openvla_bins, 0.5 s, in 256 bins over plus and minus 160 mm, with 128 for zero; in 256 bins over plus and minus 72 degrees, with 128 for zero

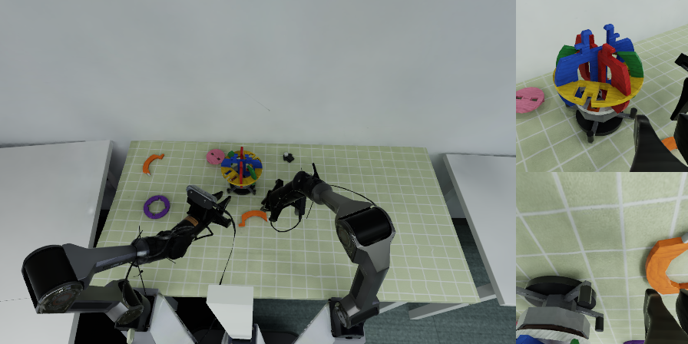R 24 117 986, -51 37 78, -18 83 -52, 15. L -103 77 870, 50 -46 73, 84 47 -28, 22. Camera 944, 2 -55 -83

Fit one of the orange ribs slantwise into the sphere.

128 128 128 128 128 128 38 128 128 128 128 128 128 57
